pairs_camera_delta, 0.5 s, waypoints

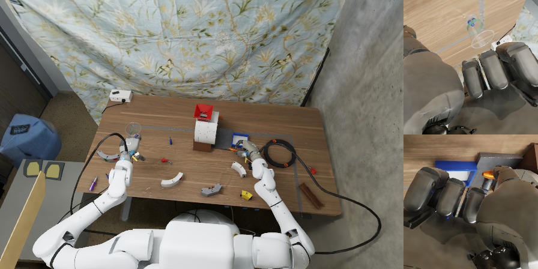R 190 88 1410, -53 28 80, -41 74 -53, 9, tips -30 -163 230, -29 -179 230, -9 -152 134, 12 -153 130, 32 -157 124. L -329 87 1291, -10 32 94, -31 -91 27, 95, tips -66 118 226, -70 232 225, -23 155 128, -2 156 126, 18 164 119. Camera 1329, 1 -54 -84

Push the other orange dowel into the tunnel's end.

R: position x=-35 y=-42 z=+2 rotation rx=+1.1 ry=-4.5 rz=-8.1 grip=-9 thumb thumb_x=+0 thumb_y=+0 thumb_z=+0 index index_x=+0 index_y=+0 index_z=+0 | L: rotation rx=+0.0 ry=+0.1 rz=-0.1
